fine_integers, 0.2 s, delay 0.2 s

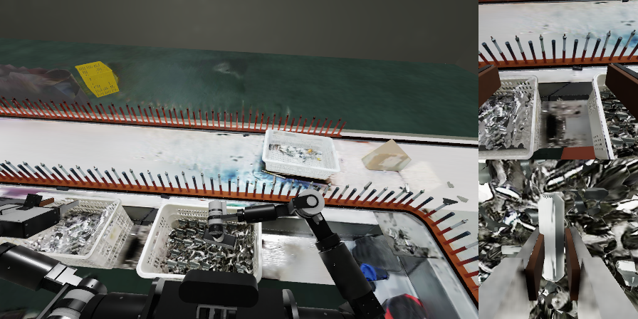R 322 40 210, 20 -4 -98, -17 -98 0, 13. L 254 535 637, 80 -2 -60, -3 -100 -1, 74. Camera -49 -29 1191, 70 2 -71, 6 -100 4
32235,4048,21035,30942,-2721,3243,1311,25367,53535,63746,28073,-415,14016,7400

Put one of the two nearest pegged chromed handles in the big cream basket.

32123,4040,20297,30939,-2737,3233,0,25367,53535,63746,28073,-415,14016,7400
